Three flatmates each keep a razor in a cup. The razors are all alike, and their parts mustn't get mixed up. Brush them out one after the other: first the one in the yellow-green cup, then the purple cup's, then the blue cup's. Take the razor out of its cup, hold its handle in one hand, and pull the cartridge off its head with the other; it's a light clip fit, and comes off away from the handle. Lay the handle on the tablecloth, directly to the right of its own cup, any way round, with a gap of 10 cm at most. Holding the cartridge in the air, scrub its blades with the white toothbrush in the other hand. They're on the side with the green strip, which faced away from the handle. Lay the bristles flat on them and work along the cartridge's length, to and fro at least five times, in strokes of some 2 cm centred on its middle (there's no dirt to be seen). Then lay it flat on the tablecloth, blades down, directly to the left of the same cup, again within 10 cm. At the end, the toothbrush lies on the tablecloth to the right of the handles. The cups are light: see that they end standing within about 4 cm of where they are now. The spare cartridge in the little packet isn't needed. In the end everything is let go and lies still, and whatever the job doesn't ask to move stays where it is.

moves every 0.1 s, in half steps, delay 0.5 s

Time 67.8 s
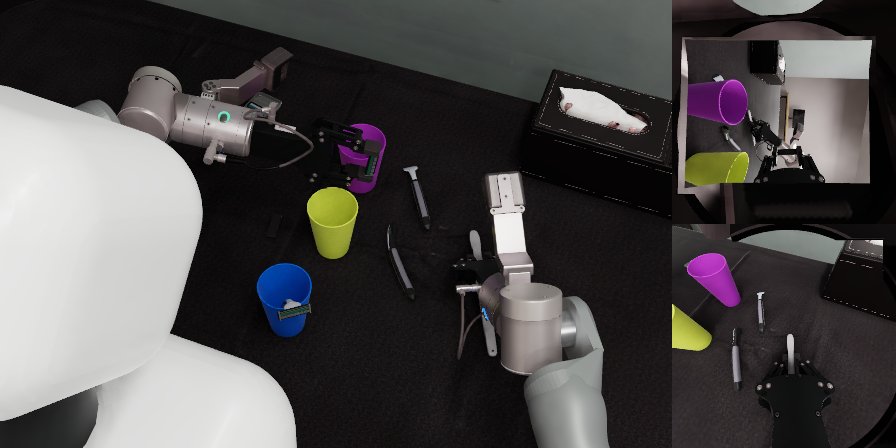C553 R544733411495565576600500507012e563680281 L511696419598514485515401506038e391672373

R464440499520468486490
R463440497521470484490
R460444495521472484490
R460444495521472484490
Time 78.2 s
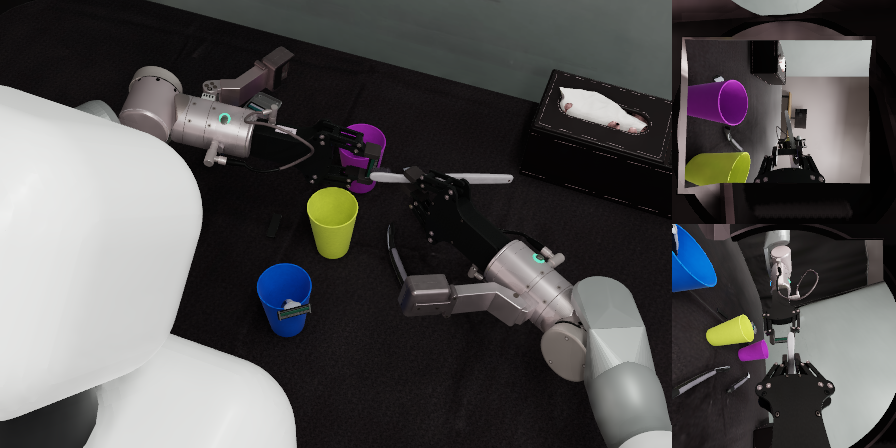C553 R519694410434498575524405518012e571669287 L510697419598516485516401499038e390672372

R524524484464512511490 L460536556538500508490
R528524495467514511490 L460536556538500508490
R531524503468514510490 L461536558538500508490
R519514503482508503490 L477520533520500504490
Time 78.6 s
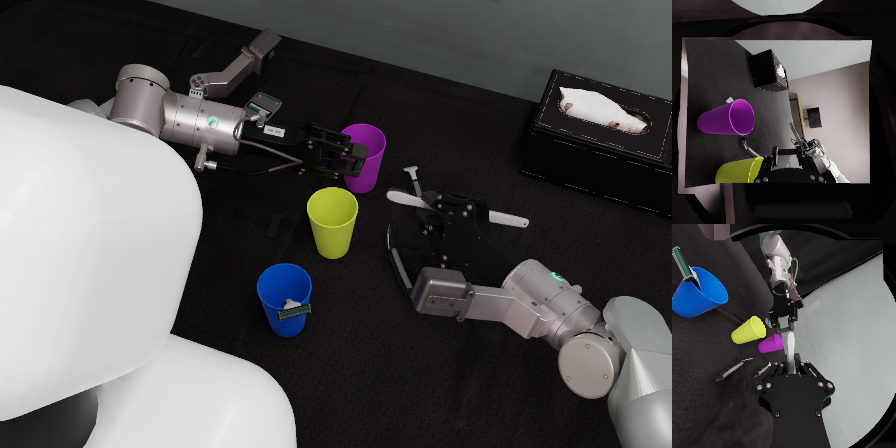C553 R524696404440513579534415540012e576662277 L506701424597522491519406473038e387671373

R521512513482510506490 L477524536520500507490
R531522522472516511490 L472534548533502510490
R541520532471520509490 L469538552536502510490
R541518538471520509490 L472538545536504510490
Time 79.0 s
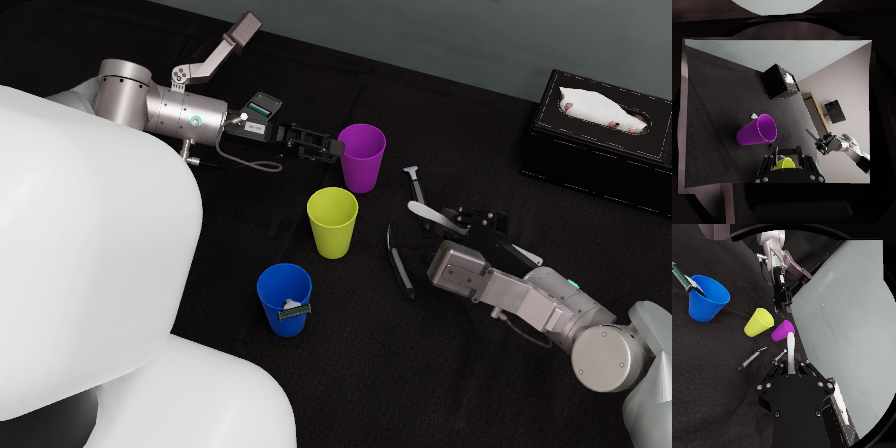C553 R530701402446526580545429554012e578659274 L499708434596529497523417450038e385667375

R537512542472522511490 L476540540536506513490
R538510545472524511490 L480538536536506513490
R527508533474524512490 L484534528535506511490
R520506523475524510490 L485534524534506513490
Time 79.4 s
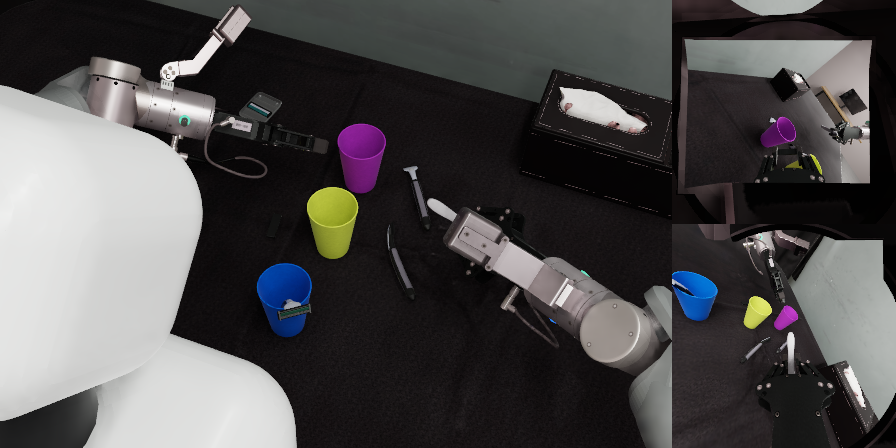C553 R537706407453540579557445561012e578659277 L493715443594535503527433431038e387665378

R509512505475526510490 L490532518535508514490
R504516495475526510490 L493528515535508514490
R495530488477526509490 L495524509534508516490
R493540484477528509490 L496520505534510516490
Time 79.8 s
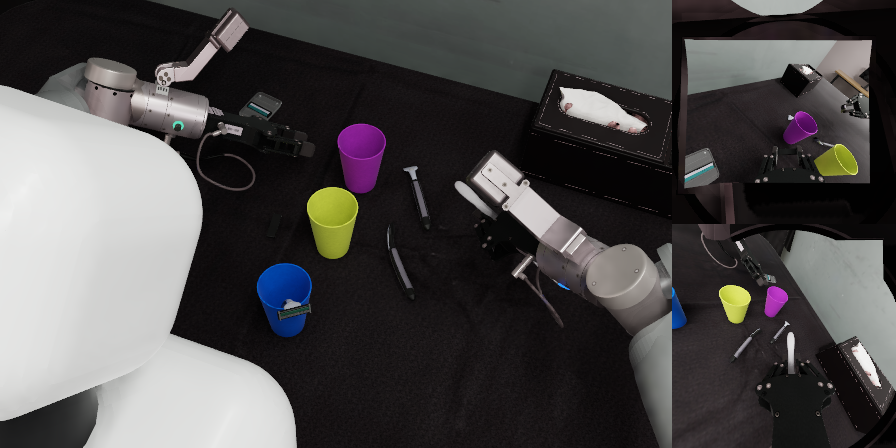C553 R544709414463553576572464560012e577660284 L489724450590542509529457414038e389664379

R489546482477528509490 L497512503525508511490
R492544488479530509490 L497510503519506508490
R489540491479530509490 L499504502510504503516
R491538492479530509490 L499500502503500500516
